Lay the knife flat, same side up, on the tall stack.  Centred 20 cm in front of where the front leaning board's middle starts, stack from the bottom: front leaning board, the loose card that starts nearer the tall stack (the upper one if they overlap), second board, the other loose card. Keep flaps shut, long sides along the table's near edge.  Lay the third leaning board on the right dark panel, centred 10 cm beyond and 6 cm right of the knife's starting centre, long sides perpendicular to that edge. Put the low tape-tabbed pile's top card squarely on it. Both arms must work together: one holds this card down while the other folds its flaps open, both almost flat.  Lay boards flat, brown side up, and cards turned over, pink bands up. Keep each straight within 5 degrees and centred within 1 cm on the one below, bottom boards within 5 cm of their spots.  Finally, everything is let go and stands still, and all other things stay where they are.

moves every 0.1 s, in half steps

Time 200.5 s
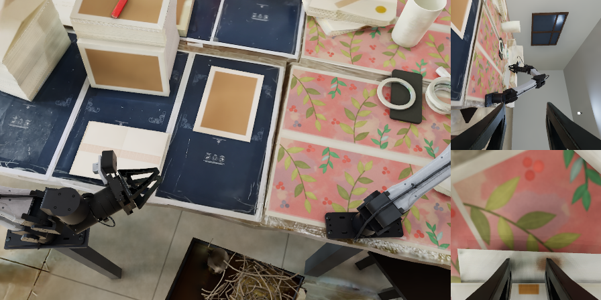C565 R696749389513597519584500446037 L465697330586499550500400497045

R487496482
R482496475
R480498471
R479500468
R479500468
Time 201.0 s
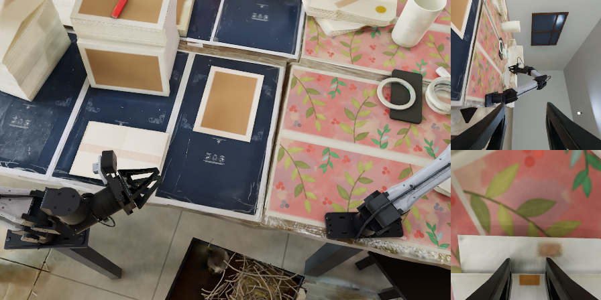C565 R694748385513597520584500445037 L465697330586499550500400497044

R479500468
R479500468
R481500469
R481500469
R484500475
